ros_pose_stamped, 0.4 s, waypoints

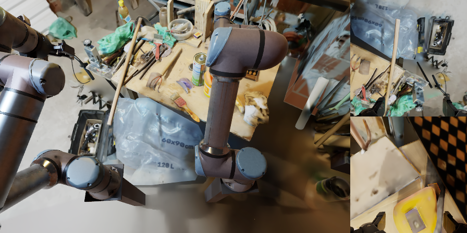R 726 -331 59, 10 -14 -98, -81 -59 0, 87. L 372 371 426, 47 1 -88, 0 100 1, 88. Camera -177 -30 962, 47 -1 -89, -5 -100 -2
right_pose: {position: {x: 0.7259, y: -0.3309, z: 0.0587}, orientation: {x: 0.888, y: -0.452, z: 0.076, w: 0.041}}
right_gripper: {position: 0.0875}
left_pose: {position: {x: 0.3718, y: 0.3714, z: 0.4260}, orientation: {x: -0.002, y: 0.971, z: 0.004, w: 0.240}}
left_gripper: {position: 0.0876}

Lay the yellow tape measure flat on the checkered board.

right_pose: {position: {x: 0.7239, y: -0.3307, z: 0.0214}, orientation: {x: 0.885, y: -0.457, z: 0.076, w: 0.042}}
right_gripper: {position: 0.0876}
